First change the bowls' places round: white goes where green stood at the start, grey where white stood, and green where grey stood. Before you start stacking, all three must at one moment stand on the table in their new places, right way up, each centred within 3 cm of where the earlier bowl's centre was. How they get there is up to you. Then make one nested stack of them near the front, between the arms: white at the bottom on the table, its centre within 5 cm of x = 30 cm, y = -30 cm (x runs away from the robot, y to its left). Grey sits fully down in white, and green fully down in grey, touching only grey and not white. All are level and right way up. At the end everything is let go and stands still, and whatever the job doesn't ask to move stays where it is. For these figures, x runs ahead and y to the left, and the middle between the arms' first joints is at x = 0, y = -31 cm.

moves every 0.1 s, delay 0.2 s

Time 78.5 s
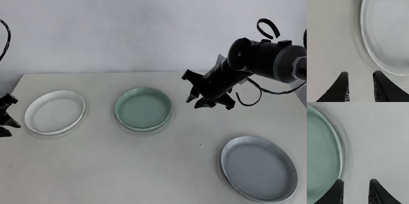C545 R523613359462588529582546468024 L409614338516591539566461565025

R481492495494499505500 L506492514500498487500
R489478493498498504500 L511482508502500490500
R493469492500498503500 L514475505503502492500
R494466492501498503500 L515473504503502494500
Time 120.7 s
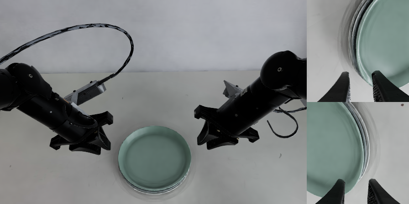C545 R526606321454589503588546491023 L471608319546589505588454512023

done
